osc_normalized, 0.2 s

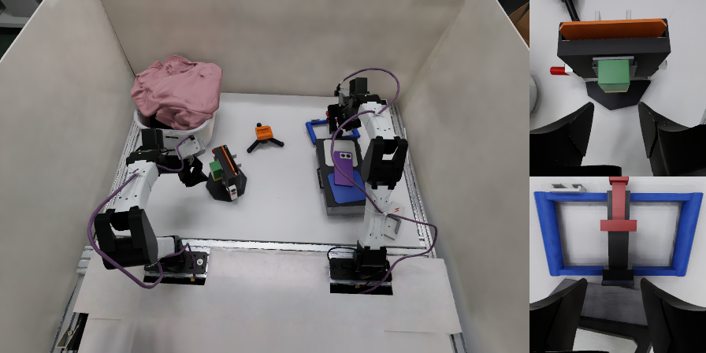R 542 -268 78, 44 16 -88, 26 -96 -5, 67. L 276 235 154, 38 -74 -55, -89 -46 1, 58. Camera -200 26 988, 49 0 -87, 4 -100 2

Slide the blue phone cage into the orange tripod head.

[-0.002, -0.001, -0.032, 0.000, 0.000, 0.000, -0.53, 0.000, 0.000, 0.000, 0.000, 0.000, 0.000, -0.36]
